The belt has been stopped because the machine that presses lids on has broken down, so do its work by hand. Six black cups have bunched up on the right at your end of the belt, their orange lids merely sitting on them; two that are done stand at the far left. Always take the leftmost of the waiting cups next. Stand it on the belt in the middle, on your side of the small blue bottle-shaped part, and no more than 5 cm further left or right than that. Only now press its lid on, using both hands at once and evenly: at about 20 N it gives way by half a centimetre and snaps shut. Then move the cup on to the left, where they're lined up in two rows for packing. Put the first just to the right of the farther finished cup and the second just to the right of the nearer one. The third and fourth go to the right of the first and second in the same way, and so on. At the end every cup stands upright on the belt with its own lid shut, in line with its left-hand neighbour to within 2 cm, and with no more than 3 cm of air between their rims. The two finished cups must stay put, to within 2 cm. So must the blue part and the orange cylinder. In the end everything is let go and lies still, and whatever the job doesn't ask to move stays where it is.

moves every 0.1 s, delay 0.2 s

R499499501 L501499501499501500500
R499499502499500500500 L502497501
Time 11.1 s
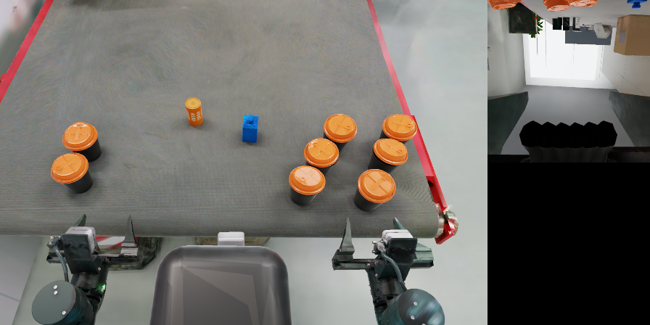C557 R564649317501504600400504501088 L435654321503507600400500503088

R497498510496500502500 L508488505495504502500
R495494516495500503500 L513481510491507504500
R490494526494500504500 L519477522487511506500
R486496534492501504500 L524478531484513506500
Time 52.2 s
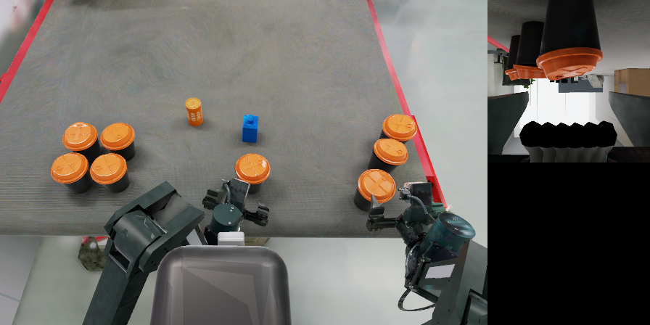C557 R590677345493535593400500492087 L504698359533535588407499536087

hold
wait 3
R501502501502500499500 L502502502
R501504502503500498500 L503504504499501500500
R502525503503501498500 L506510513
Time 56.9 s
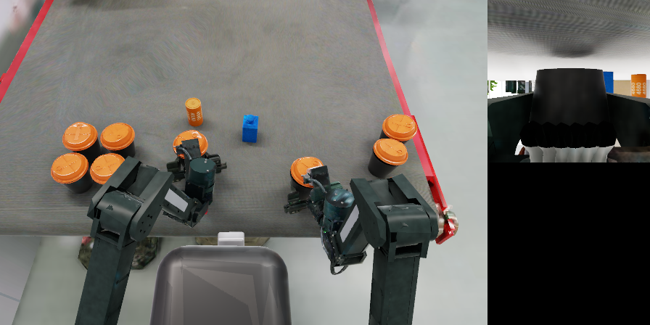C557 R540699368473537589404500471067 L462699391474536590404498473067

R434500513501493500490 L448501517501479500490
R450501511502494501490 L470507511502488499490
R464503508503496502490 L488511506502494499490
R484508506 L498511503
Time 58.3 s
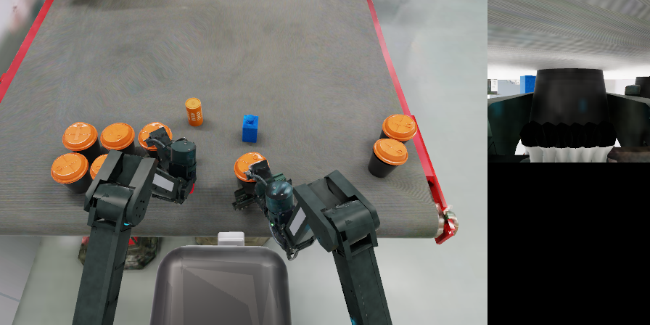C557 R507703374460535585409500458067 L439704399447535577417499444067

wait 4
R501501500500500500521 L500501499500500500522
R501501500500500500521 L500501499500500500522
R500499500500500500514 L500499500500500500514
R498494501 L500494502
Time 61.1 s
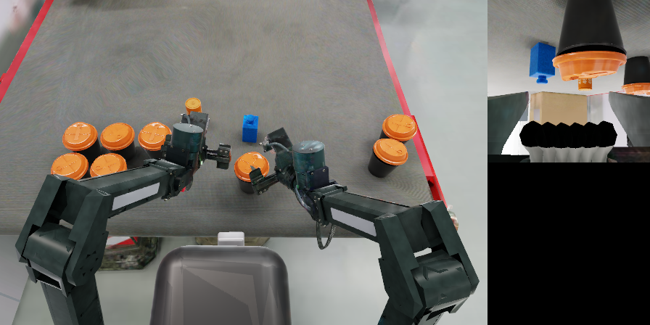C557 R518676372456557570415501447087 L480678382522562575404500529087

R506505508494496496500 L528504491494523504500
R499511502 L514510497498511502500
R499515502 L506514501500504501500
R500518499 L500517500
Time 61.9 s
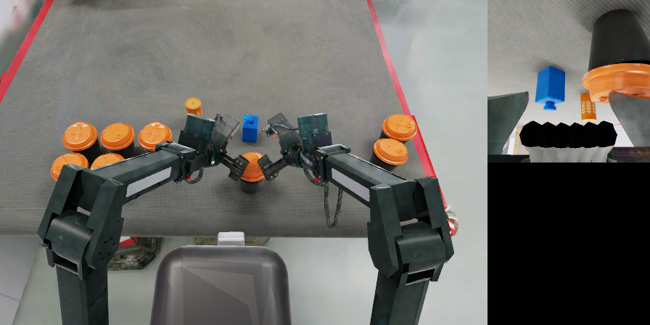C557 R523683379458572556420500439087 L494683379544572555422500562087

R515544474484501491500 L481546474485500513500
R515545473484501491500 L480548473485500513500
R515543474485501491500 L481545475486500512500
R515541475485501491500 L481543475486500512500
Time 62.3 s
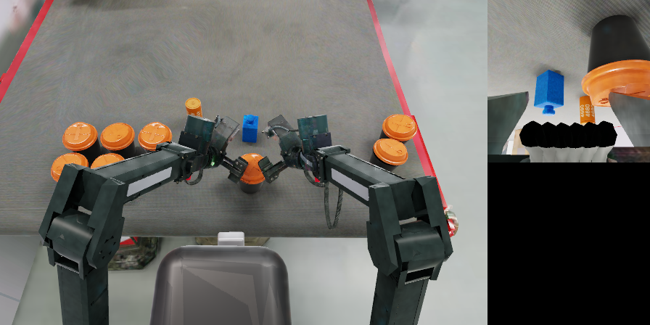C557 R523685378458573554421500439087 L494685378543573553422500563087

R515541475485502491500 L481543475487499512500
R515541475486502491500 L481542475487499512500
R515540475486502491500 L481542475487499512500
R515540475486502490500 L481543475486499513500
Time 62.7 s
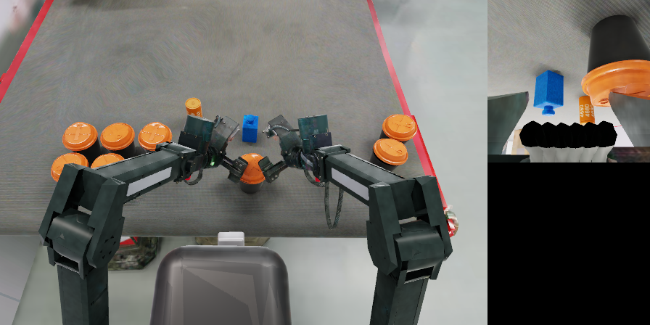C557 R523685378457572554421499439087 L494685378544573553422501563087

R515541475485502490500 L481543475486499513500
R515541475485502490500 L481542475486499513500
R515541475485502490500 L481542475487499512500
R515541475485502490500 L480543476487499512500
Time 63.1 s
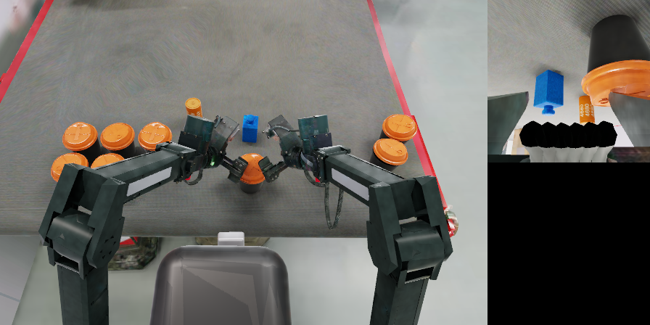C557 R523685378457572554421499439087 L494685378544573553422501563087

R515541475486502490500 L481542476487499512500
R515540475486502490500 L481542475486499513500
R515540475486502490500 L481542475486499512500
R508522486492501495500 L490523487493499507500
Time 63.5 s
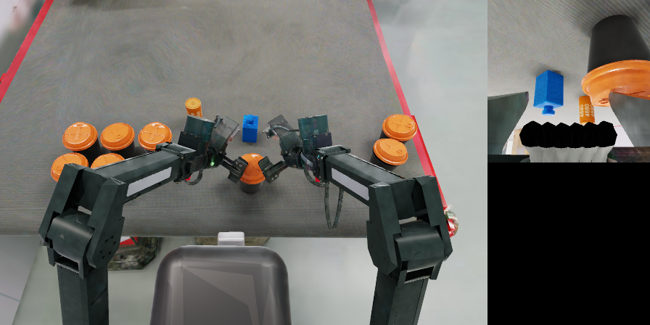C557 R523685378457572554421499439087 L494685378544573553422501563087

R501504497498501499500 L499503498499500501500
R500491499499500500500 L501491503502498499500
R500477501500500501500 L502480508504497498500
R513474503504502503500 L506475500512491493500
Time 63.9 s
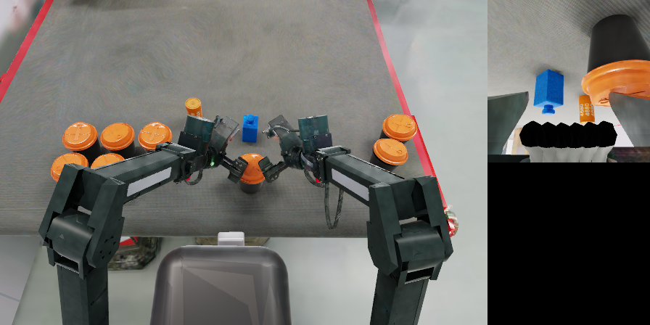C557 R523685378457572554421499439087 L494685378544573553422501563087

R525477505508505505500 L511475490518486487500
R548490500508510506500 L518485470524481484500
R561495496509512506500 L520488459528477482500
R570495496511513506500 L518503464523481485500
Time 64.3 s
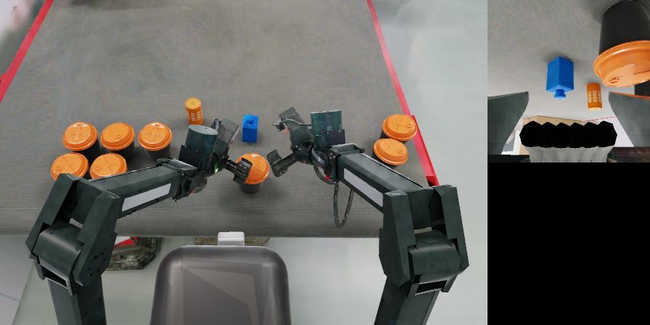C557 R530678379458568561418500443087 L496679374542560568415498553087

R569494496512513506500 L513516476518487489500
R568493496512513506500 L503535490509493495500
R569493495512513505500 L501544496503498498500
R570493495512513505500 L498530501
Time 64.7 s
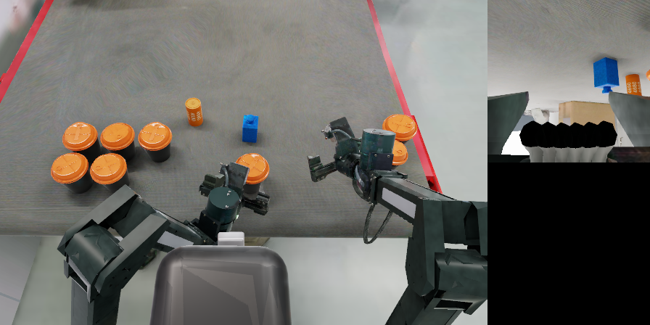C557 R558678376467557575409500460087 L504686360534536587407499537087

R569494495512513504500 L498517501500499500500
R568497494512513503500 L499503502
R567498493511512503500
R552499494508510502500
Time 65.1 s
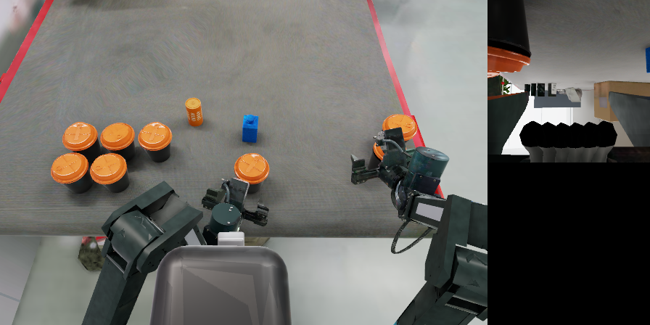C557 R586676374481544588402501478087 L504697359533535587407499536087

R538500496506507501500
R517501499503503501500
R507502499
hold
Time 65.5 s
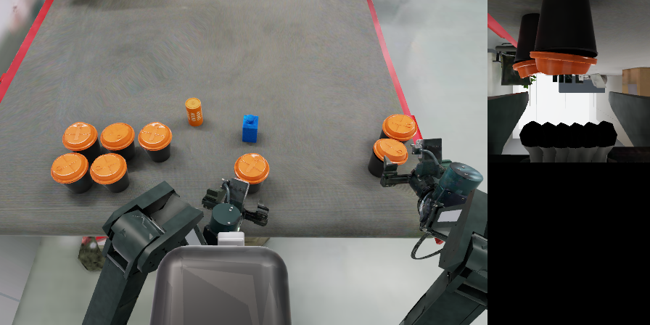C557 R605676372492535593400501492087 L504697359533535588407499536087

hold
hold
hold
hold
hold
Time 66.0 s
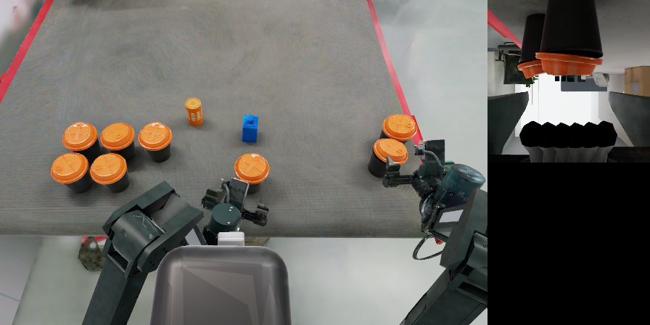C557 R606676372493535594400500492087 L504697359533535588407499536087

hold
hold
R501503501501500499500 L502502501
R502507501 L503504503499501500500
R502527502 L507509513
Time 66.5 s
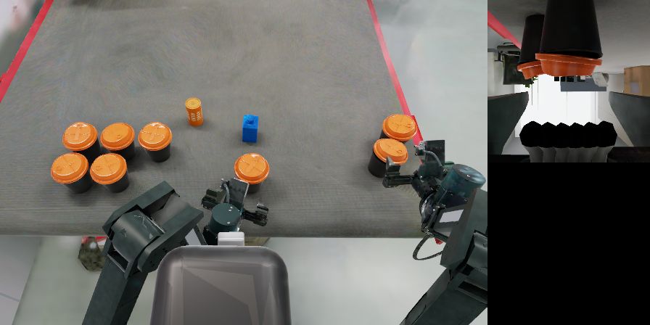C557 R606677372492534594400500492087 L504698359533535588407499536087

R502545503501501499500 L511512522
R500553510500501500500 L513515526
R499549519499501500500 L513514527
R498532529 L509511520
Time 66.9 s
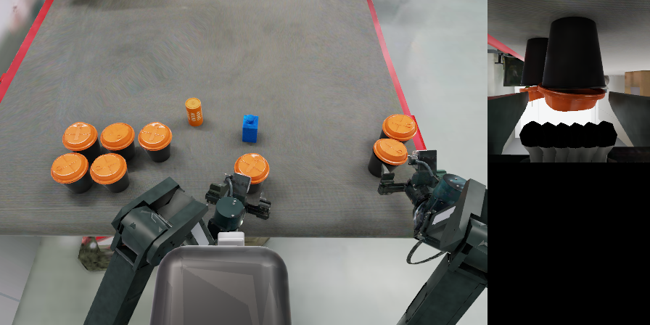C557 R607690373492535593400499492087 L506700366532535588406500535087

R497522532499501500500 L506507513499501501500
R497511527 L505504506
R498510519499501500500 L503502502
R499507509 L502502499
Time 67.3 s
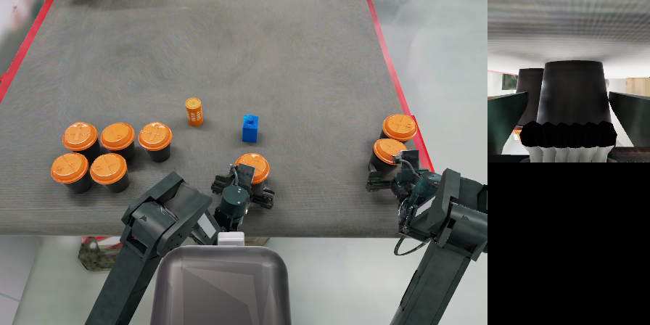C557 R605702384492534594400500492087 L509703374532535588406500534087

R499504503499500500500 L502502499
R500503500 L502502499
R500504500 L502502499
R499504499 L501501499
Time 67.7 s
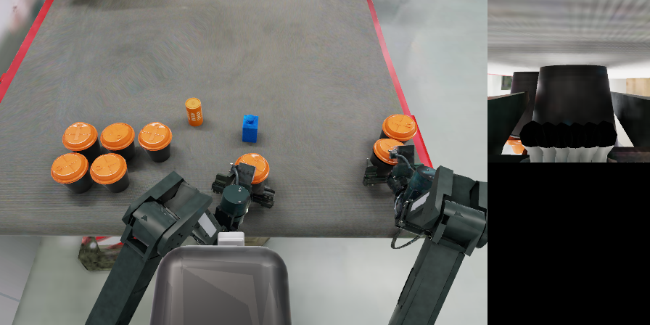C557 R605703388492534594400500492087 L509703374532535588406500534087

R499503499
R499503499
R499502499
hold
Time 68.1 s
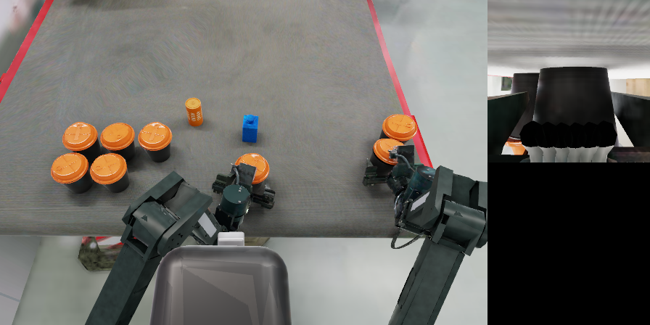C557 R605703388492535593400499492087 L509704374533536587406500535087

hold
hold
R500500500500500500469 L500500500501500500470
R500500500500500500469 L500500500501500500470
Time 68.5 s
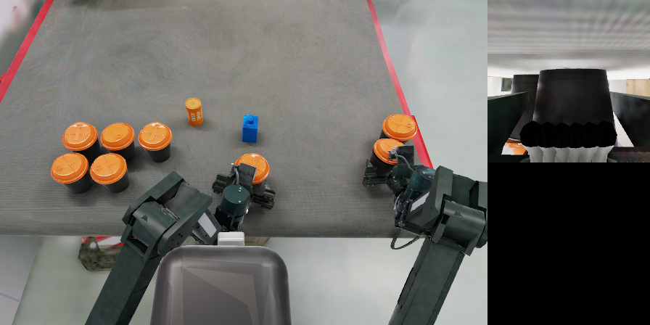C557 R605703388492535593400499492087 L509704374533536587406500535087

R500500500500500499482 L501499501501500500482
R500501500500500500490 L500500500500500500491
R500501500500501500490 L500500500500500500491
R500500500500501500490 L500500500500500500491
